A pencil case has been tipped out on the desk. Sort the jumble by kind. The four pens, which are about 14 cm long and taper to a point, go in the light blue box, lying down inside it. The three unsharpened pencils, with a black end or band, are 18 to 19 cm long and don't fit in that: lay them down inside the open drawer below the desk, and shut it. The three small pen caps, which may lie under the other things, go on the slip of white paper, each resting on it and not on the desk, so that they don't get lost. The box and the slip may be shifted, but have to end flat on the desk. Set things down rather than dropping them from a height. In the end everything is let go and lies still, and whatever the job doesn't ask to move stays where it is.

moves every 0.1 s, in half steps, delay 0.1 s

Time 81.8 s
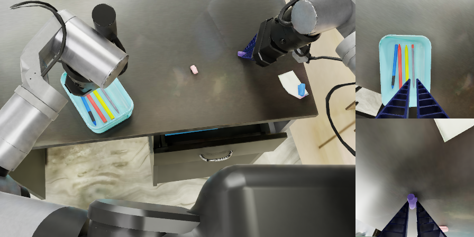C568 R559712381474594521474514404015e608632307 L468693347491594532581488558013e441628270

R519454490498498501490
R538446480493496502490
R573460464491496504490
R594476451489494503490
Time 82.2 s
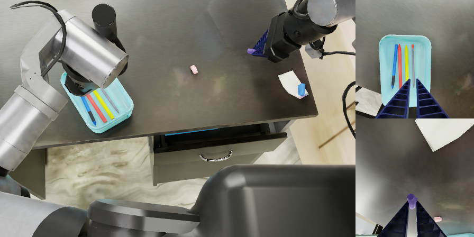C568 R565703377473595517476510404015e616632305 L468693347491594532581488558013e441628270

R606498446487494503490
R592500453491494504490
R564502466493498502490
R538500480496500501490
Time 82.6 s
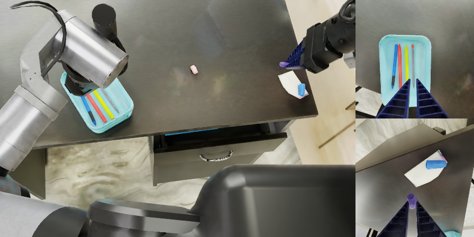C568 R585703367471595508479501402015e630634300 L468693347491594532581488558013e441628270

R512498493
R507500498
hold
hold
